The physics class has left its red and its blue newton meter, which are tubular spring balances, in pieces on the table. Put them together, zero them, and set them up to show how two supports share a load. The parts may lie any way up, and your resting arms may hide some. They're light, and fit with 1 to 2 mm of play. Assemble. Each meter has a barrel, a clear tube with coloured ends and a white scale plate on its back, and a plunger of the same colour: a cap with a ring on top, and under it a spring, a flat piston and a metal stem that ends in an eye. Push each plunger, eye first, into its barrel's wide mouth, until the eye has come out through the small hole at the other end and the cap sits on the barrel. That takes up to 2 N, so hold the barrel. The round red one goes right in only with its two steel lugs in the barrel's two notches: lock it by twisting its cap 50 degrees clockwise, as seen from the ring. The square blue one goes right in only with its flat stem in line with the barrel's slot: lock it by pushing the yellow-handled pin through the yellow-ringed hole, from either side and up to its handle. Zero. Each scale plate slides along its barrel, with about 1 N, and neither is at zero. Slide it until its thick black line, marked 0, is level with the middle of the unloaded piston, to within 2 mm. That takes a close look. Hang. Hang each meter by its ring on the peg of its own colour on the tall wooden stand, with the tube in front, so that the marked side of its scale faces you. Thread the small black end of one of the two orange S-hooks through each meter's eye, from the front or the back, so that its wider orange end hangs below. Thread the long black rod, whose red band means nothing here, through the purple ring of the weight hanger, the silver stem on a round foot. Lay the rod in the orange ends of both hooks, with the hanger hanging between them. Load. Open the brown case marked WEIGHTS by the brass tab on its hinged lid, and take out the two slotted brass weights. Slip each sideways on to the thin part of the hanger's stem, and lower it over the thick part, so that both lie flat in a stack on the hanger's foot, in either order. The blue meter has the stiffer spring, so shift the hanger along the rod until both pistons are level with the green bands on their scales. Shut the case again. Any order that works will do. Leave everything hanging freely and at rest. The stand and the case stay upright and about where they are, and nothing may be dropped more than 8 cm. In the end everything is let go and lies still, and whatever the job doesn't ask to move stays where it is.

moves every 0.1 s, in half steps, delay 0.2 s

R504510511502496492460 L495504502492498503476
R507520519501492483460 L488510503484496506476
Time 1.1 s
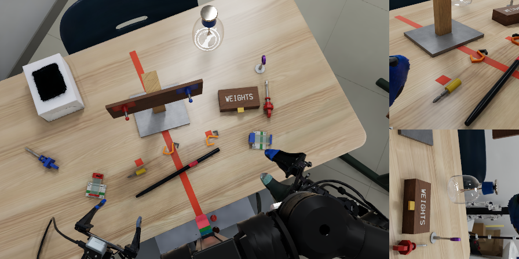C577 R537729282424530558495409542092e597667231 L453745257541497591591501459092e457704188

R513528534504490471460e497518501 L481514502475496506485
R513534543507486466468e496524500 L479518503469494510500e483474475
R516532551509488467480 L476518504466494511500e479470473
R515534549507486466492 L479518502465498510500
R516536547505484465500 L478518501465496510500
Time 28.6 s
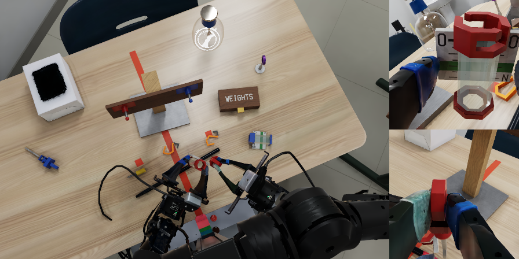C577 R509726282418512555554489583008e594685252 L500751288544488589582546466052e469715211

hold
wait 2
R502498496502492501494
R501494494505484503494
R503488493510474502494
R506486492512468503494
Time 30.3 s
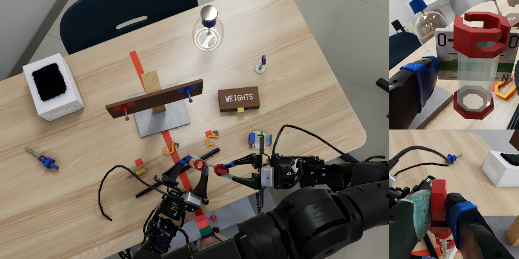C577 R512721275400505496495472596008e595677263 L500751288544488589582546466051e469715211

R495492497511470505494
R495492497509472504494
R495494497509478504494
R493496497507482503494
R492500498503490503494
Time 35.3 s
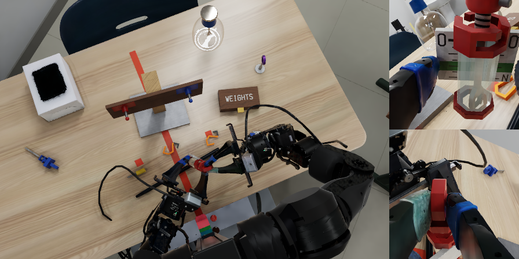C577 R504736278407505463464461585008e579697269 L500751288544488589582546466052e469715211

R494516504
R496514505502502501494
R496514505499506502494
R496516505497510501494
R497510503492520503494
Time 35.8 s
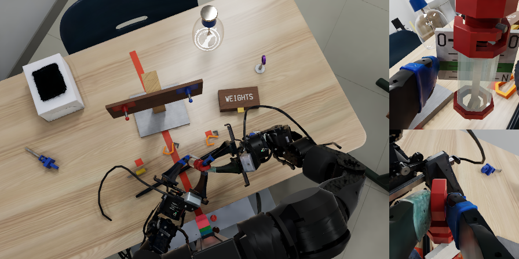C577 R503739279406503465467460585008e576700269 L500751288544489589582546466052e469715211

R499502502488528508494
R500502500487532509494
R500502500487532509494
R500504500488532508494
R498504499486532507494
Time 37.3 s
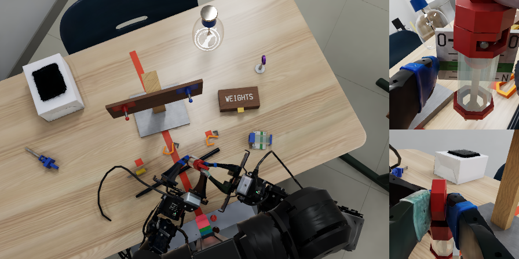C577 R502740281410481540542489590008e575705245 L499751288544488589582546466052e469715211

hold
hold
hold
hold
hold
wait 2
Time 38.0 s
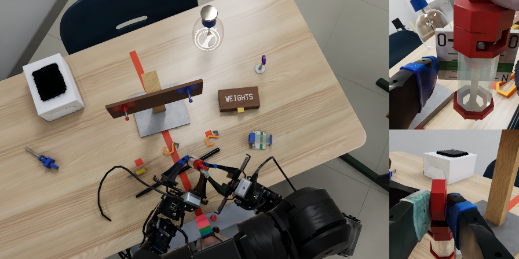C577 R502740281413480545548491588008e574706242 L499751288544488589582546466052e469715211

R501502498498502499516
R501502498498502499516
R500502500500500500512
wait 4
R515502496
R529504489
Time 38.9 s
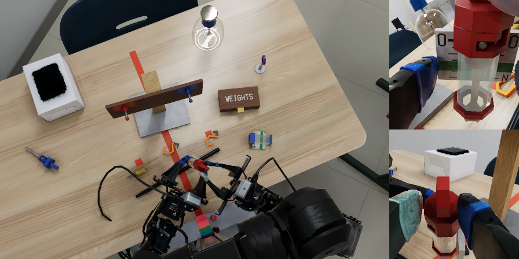C577 R502740280413481546548492588022e574706242 L499751288544489589582546466052e469715211

R540508481
R547514475
R532512484 L488490503499492493490
R516506494 L474482508495484487490
R506500501 L456472510492474483490
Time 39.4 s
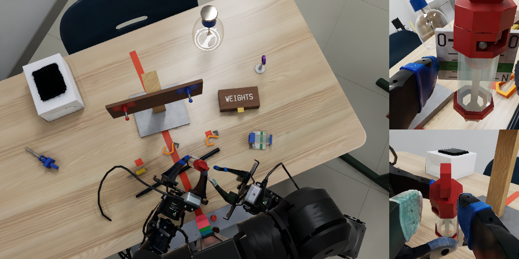C577 R508742277413481545547492588022e576705241 L499750288542487590583545467052e469715209

R504500500 L440466510493470481490
L434462509494468480490
L433462511491468481490
L461478504494480489490
L461476504497480488490
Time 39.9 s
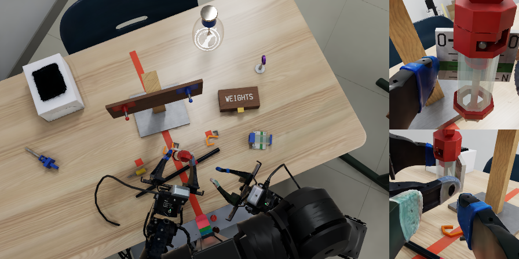C577 R509742277413480545548492588022e576704241 L487742292519487597594530485052e470713203

L447472509492474483490
L436458515494468480490e499492478
L437456513494468480490
L439456514494468480490
L447456515498470481490
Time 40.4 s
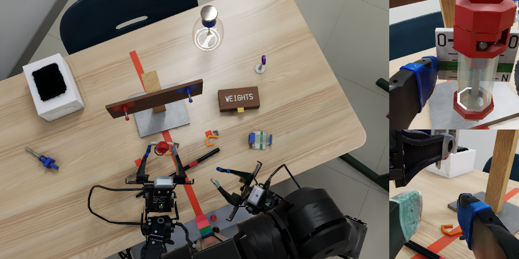C577 R509742277413481546548492588022e576704241 L475735295496491600598517505052e470712198

L500500500500500500490
L500500500500500500490
L501542494481500498490
L490506498495494497490
L498500499
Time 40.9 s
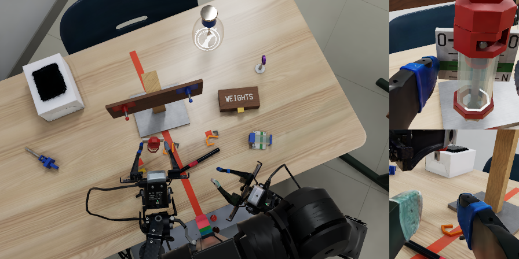C577 R509742277413481546548492588022e576704241 L471734296489496599599513511052e471712197

L496502498
hold
L486492502499494497490
L476480504501488494490
L465466508501482489490
L462462511500480485490
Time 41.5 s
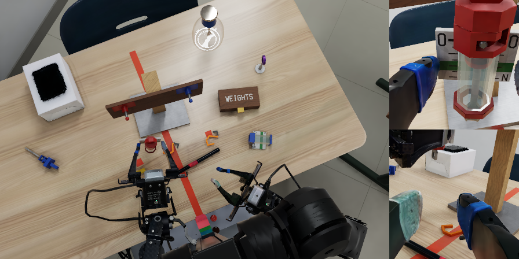C577 R509742277413481546548492588022e576704241 L468733296486497599598511515052e471712197

L465464515502482486490
L468470516502484490490
L480482519501490494490
L489488519
L493496519e484506517
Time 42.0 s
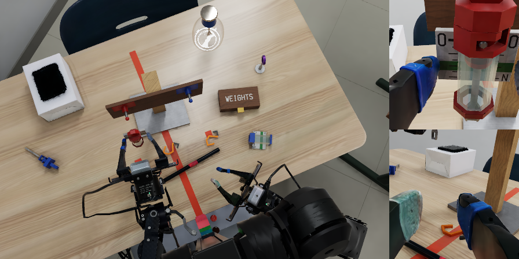C577 R509742277413481546548492588022e576704241 L460726299471499596596502529052e473712198

L492500516e481504518
L496502518
L494502513
L497500507
hold
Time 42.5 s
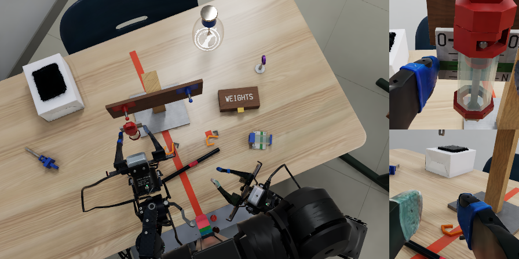C577 R509742277413481546548492588022e576704241 L459725302469498595595500531052e472713201

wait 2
L501502507
L501504512
L501504518501500498490
L499502522
L496500522
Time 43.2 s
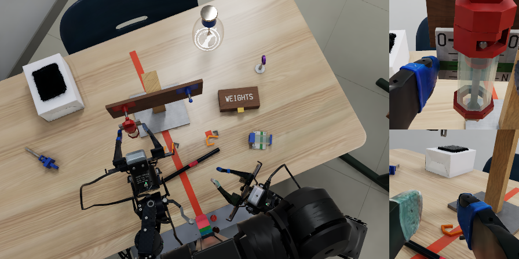C577 R509742277413481546548492587022e576704241 L458726304469499595595501531052e471713203

L497498521e483502518
L498498514e481500513
L499500513
L495504511
L497506507
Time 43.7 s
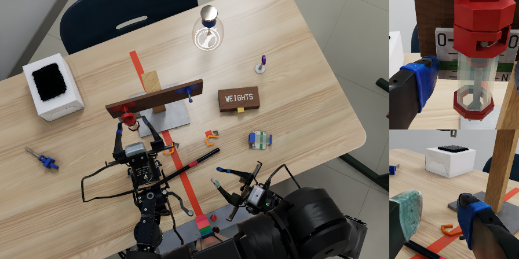C577 R509742277413481546548492587022e576704241 L457726308470499595595499530052e469714207

L500508504
L502510501
L502514501
L502512501
L502508501e491500500
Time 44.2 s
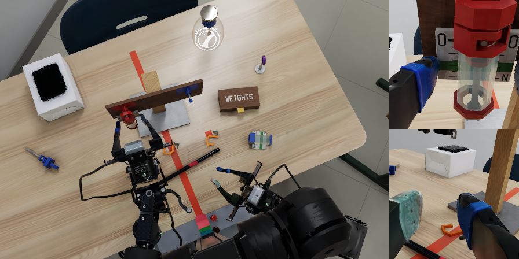C577 R509742277413481546548492587022e576704241 L456727309469497595595501531052e469714208

L503504499e491498500
L503504499
L501504498
hold
hold
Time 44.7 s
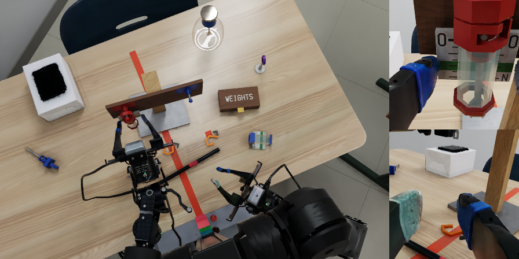C577 R509742277413481546548492587022e576704241 L457728309470498595595500530052e468714209

hold
hold
L500504500
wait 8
R506504505497498492540 L500502500500500500514
R513508510496496485540 L500502500500500500514
R522512519492494474532 L506498477500500500511
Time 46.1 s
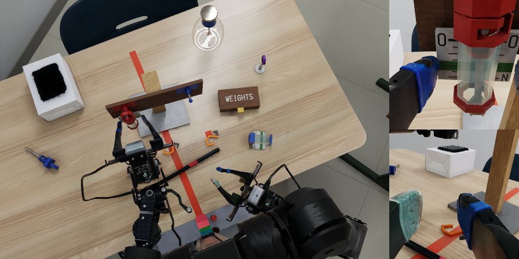C577 R509742277413481545547492588029e577704241 L457728309469498595595500531052e468714208

R527514523490494469513 L512494455
R530514525491492467500 L503508435496496500500
R529514524489492466500 L493520429492492498500
R525512522491492472500 L471534443486486496462
R521510516494492475500 L452542456483482494462
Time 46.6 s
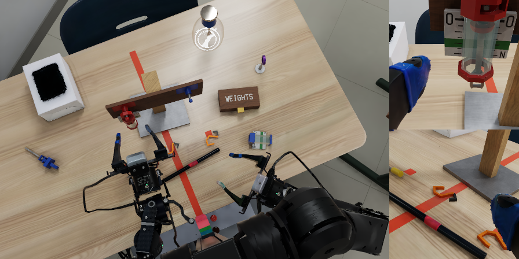C577 R516747282410511541540488591068e586696245 L458730299467501595595500533064e468713202

R519510515493494477500 L445540466483480494474
R519510515491496476500 L443542467483480494492e514498489
R520510518493496477500 L443542467483480494500e517498492
R519510515492494479500 L447542467483480494500
R521510516493494477500 L450542470484480492500
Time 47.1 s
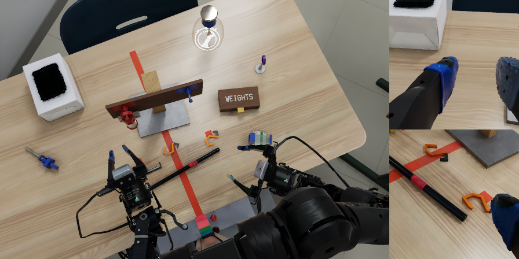C577 R522750286412531536534487593068e591689250 L446739291454514588589500546027e469711197

R520510518492494474500 L443542471484478492500
R518508517495494478500 L445536475485480493500
R518508519495494478500 L444532483488480492500
R520512523492494474500 L437536484487478490500
R515504525496494480500 L446528488489480491500e507508523
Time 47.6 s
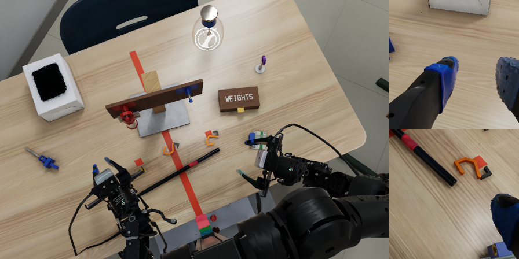C577 R528754289419551529527488596068e594683255 L434749285443530576580502560026e470712197

R515506525497494479500 L445524495490478489500e506510529
R520512523493494472500 L443530496490476484500
R514506522496494480500 L453522501494482489500
R516506523496494480500 L449520501493480490500
R526512525493494472500 L442530497490476484500
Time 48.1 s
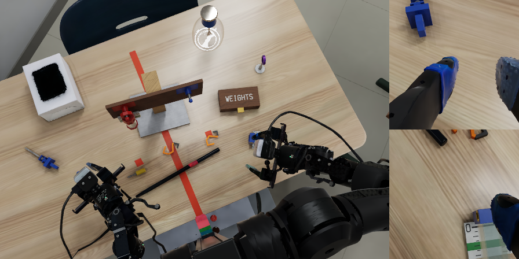C577 R534758294432570521520490598068e595680260 L419758281434545560568501574026e469713204

R520508523495496478500 L450520499492480488500
R517508521494496480500 L450516503495482491500
R520512518493494477500 L449524501492480490500
R519510520495496478500 L450522499492480488500
R518512517493496477500 L471504506498490495500
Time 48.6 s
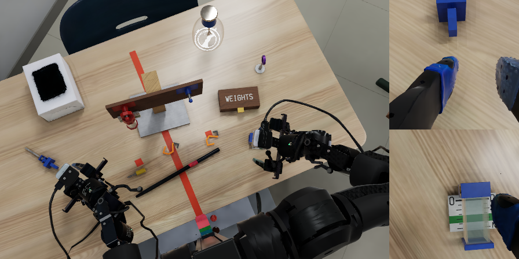C577 R539760298446583513514493599068e594680263 L409766280431556546556501583026e466714211

R519514515493494477500 L487496505
R516512518494496480500 L496498500e510502507
R508508512496498489500 Le511502505
R505506509497498492500
R510506507496498489500e494498517 L503500503
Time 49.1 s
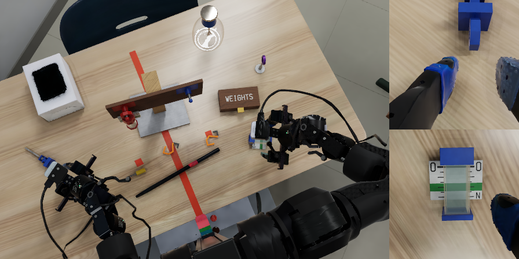C577 R544763302462592507510497599068e592682266 L404767280430560539550501587026e464714216

R508506510497498488500e493498521
R509508509497496488500
R512506512497496488500
R511506509497498488500
R502504505498498495500
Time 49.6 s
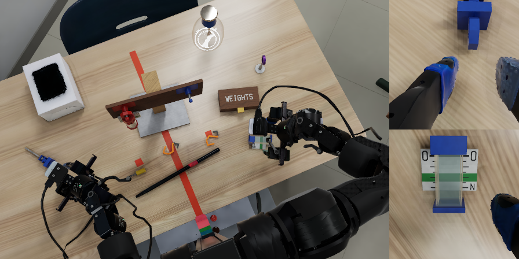C577 R547765304471596503508499600068e590683269 L404767280430560540550501587026e464714217

Re498494510
Re500492509
hold
R500498504
R498498504
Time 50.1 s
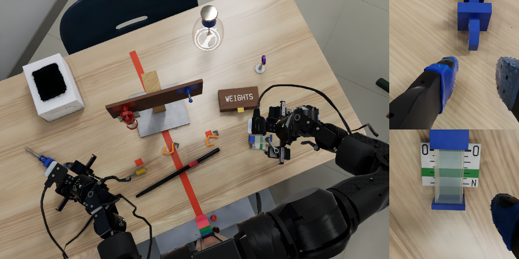C577 R547766304474596500506502600068e589683270 L404767280430560540550501587026e465714217

R500498504
hold
hold
hold
hold
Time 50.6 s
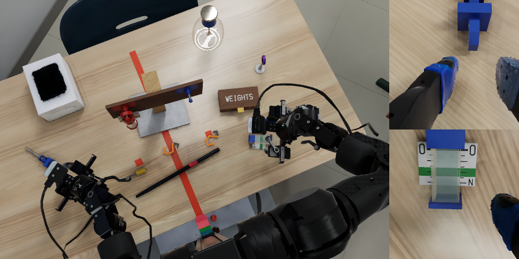C577 R547766304474597500506501600068e589684270 L404767280430560540550501587026e464714217

R495518502503502499500 L488510508
R491532505 L478520514502500501500
R488534501 L475516517505498504500
R489528499 L477510516
R493524501 L483510514
R494520499e489504515 L484506510
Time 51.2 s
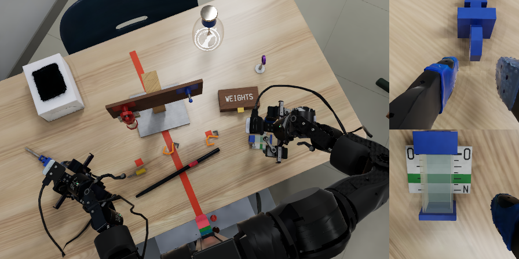C577 R547771306475597503508499600068e587687271 L401771282430559540550501586026e462714222

R492518498e491498516 L485504509
R496514498 L486502507
R499514497 L486504507
R494514499 L486504507
R494514499 L487502505
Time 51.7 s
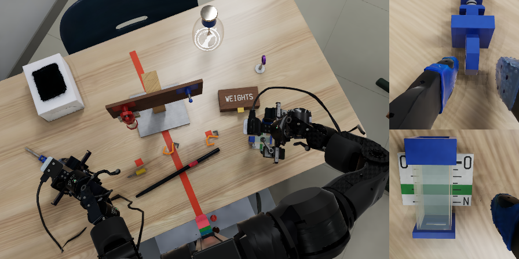C577 R546775306475597502507500600068e584688273 L398773284430559540551501586026e460712227

R495508497500500500469 L490498502502498501473
R497504497500500500469 L491496500502498501473
R497502497500500500482e499494506 L494498499499500502486
R497502497500498500487e499494506 L495496497499500502493
R500502496501498498487 L495496497501500503493
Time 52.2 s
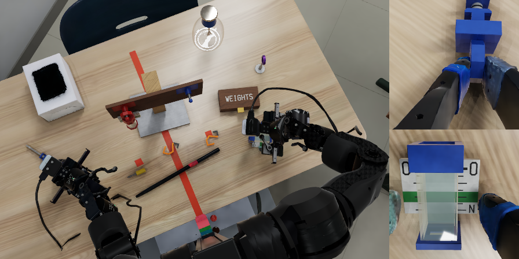C577 R546776306475597503508499600051e583689273 L397774286430559540550500586008e459711230

R498502495500498500487 L495496497501498503493
R497502497 L497500497
hold
hold
hold
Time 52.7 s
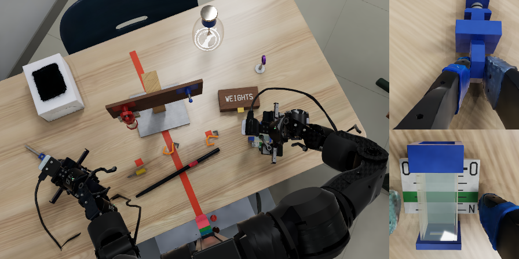C577 R545776306475597503507499600051e584688274 L397774285430559540550501587008e459711229

hold
R499476497 L501474498498500499493
R497450497 L502450496
R478444496507492510490 L524438491500516496493
R461454500514484517490 L548450478494526489493
R465474495509488513490 L536476475493520492493
R458484492510486516490 L539482474493522490493
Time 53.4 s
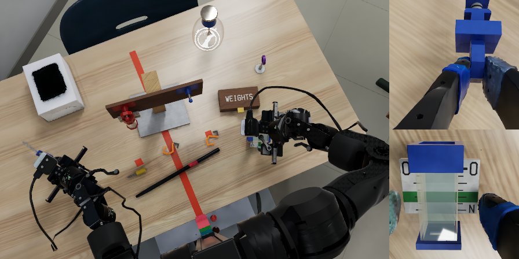C577 R542769305471596504503497600051e586685273 L400765285434561544554498584008e460713221

R445488490514482522490 L555478472491528485493
R433488487514480526490 L564470470492534483493
R432488484514478526490 L568474467490534482493
R461492489509486515490 L539486476493520490493
R463494490507488514490 L537482477495522491493
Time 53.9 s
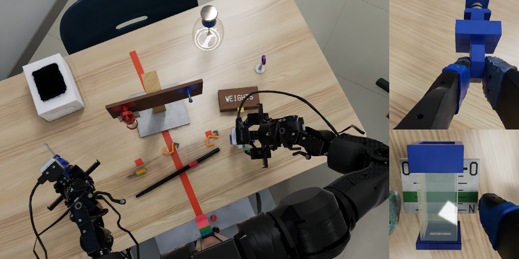C577 R529766303454588509489484598051e587685273 L412759280454571553572495569008e459712205

R451492493513484519490 L554476474494528484493
R435488488514480526490 L563470467492534483493
R437490489515478525490 L563472467490534482493
R439490489515478525490 L563472467490534482493
R437488493515480525490 L563470469492534483493
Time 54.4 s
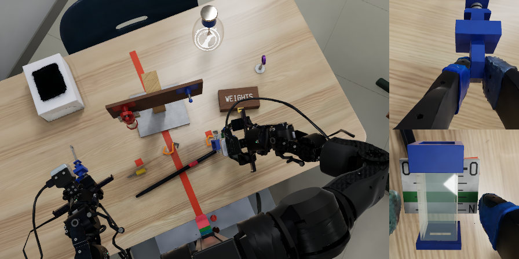C577 R516764300437578509477471593051e584689273 L426753275478578558585487551008e456707194

R436486495515480525490 L563470467492534483493
R437486493517480525490 L564472466492534483493
R436486495517480525490 L565470468492534483493
R437488493515480525490 L565472468490534484493
R436488495515480525490 L564470470492534483493
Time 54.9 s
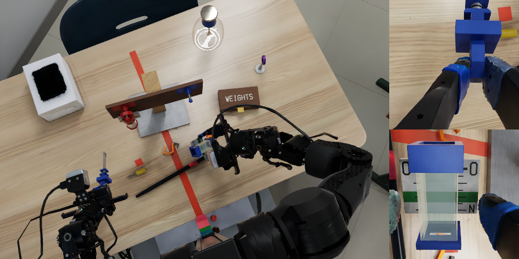C577 R499761295420559503467452581051e577696274 L444746267511583554593473523008e452700187

R436488495517480525490 L564468470492534483493
R462492500510488516490 L537480482495520491493
R462494500509488515490 L533482485497520492493
R457492498512484517490 L542482480494522489493
R463492503511490514490 L536484484495518491493
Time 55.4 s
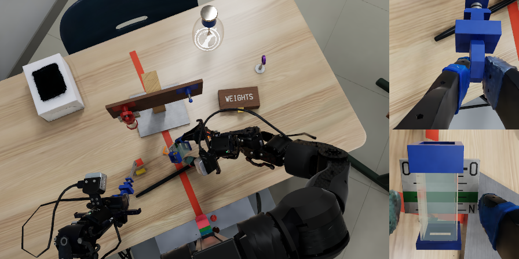C577 R486759293411545495466439571051e568701275 L456740263531583546593463504008e449697185

R467490500509490513490 L524490491498512495493
R473494501509490513490 L520494496500510496493
R473494505508492510490 L519494498499510497493
R477494503507494510490 L514494498499508497493
R482494505506496507490 L513494501499506497493e485492504
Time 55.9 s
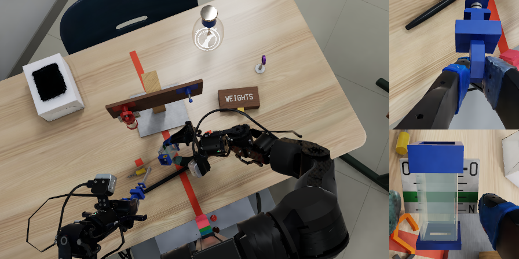C577 R477758291407534488466429562051e561703276 L463738260542582539590457495008e447696185

R491498505 L509496500e486490502
R495496506 L505500504
R499496506 L504504511
R500496509 L505506513
R500498509 L502508514
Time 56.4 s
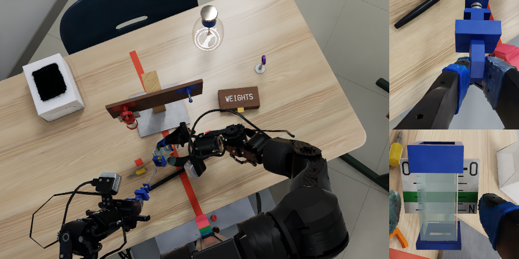C577 R475758290406531486467427560051e557704276 L465737260544582537589455492008e445695186

R501498507 L502504510
R500498504 L501500507
hold
hold
hold
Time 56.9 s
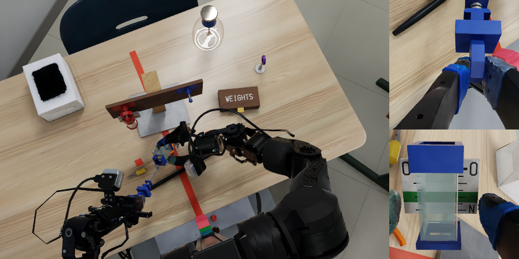C577 R475758291406531487467427559051e557704277 L466738262544582537589455492008e445697188

hold
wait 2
L498504504
L497506505501502498493
L498506510
L501506512
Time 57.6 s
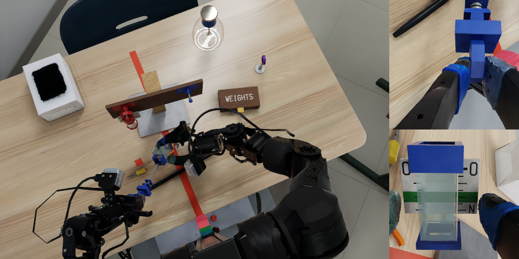C577 R475757291406531487467426559051e557704277 L466739262544582537589456492008e445697188

L504506515
L505508513
L504506511e491500511
L502502505e490496507
hold
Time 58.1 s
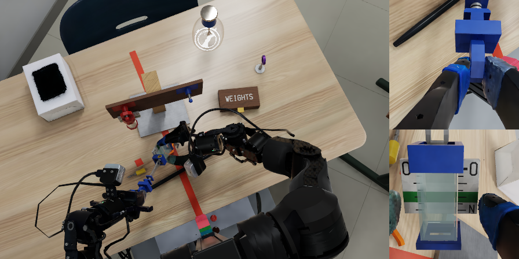C577 R475757291406531487467426559051e557704277 L467740265545581537589455491008e445699191

hold
hold
hold
L502508514
L508514526
L512514527
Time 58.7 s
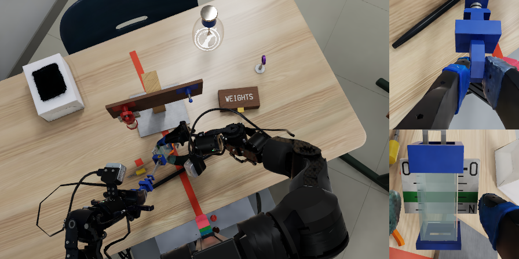C577 R475757291406531487467426559051e557704277 L467741266545581537589455491008e444699192

L508506517
L505506513
L505508513
L509508515
L507508514
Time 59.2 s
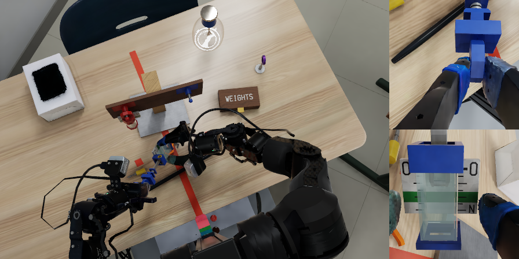C577 R475757291406531487467426559051e557704277 L468743270545581537589455491008e445702196

L507508514
L507508514
L506504511
L504502506
hold
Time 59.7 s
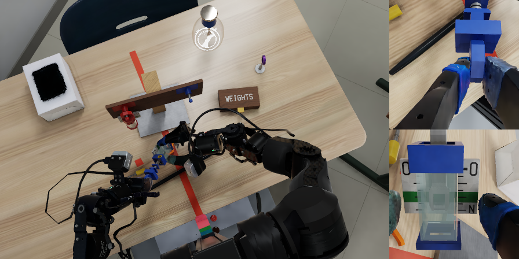C577 R475757291406531487467426559051e557704277 L469745274545581538589455491008e446704199

hold
hold
L504504502
L505506504
L506506507
L505504509
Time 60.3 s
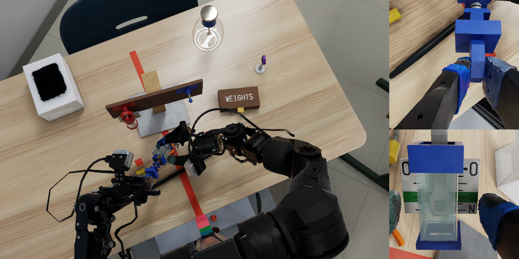C577 R475757291406531487467426559051e557704277 L470746274545581537589455491008e447704200

L506504511
L506506511
L506506511
L504506511
L503502508
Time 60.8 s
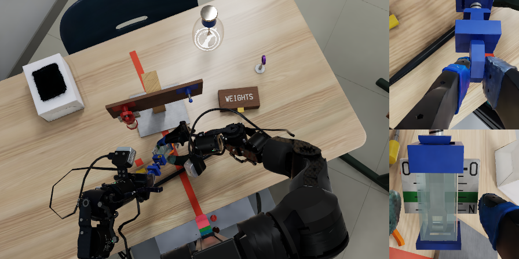C577 R475757291406531487467426559051e557704277 L471747276545581537589455491008e447706202

L502502505
hold
hold
hold
hold
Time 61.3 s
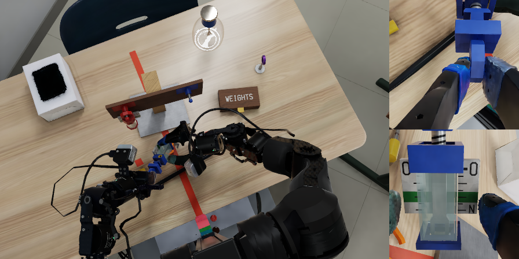C577 R475758292406531487467426559051e557704277 L471748277545581537589455492008e448706203

L503504503
L504508511501502498493
L505510513
L507508514
L507504510
L505504509
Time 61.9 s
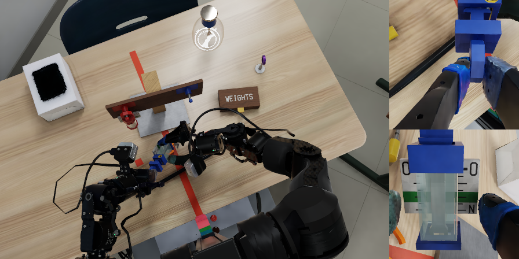C577 R475758292406532487467426559051e557704277 L472749279546581537588454491008e448707205

L504506511
L506508511
L505506509
L503502503
R497498497
